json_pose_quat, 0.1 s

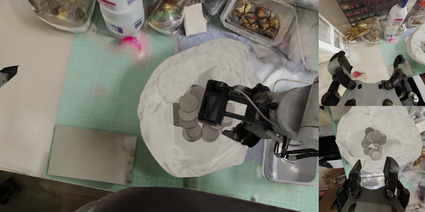R 352 -80 115, 4 48 -88, 100 -9 0, 67. L 360 351 233, 80 -20 -56, -25 -97 0, 120. Camera 184 22 1030, 17 3 -98, 19 -98 0
{"right": {"position": [0.352, -0.080, 0.115], "rotation": [0.168, -0.713, -0.655, -0.185], "gripper": 0.067}, "left": {"position": [0.360, 0.351, 0.233], "rotation": [0.057, 0.876, -0.113, 0.465], "gripper": 0.120}}

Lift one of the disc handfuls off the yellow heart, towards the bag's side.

{"right": {"position": [0.353, -0.080, 0.115], "rotation": [0.166, -0.714, -0.655, -0.185], "gripper": 0.066}}
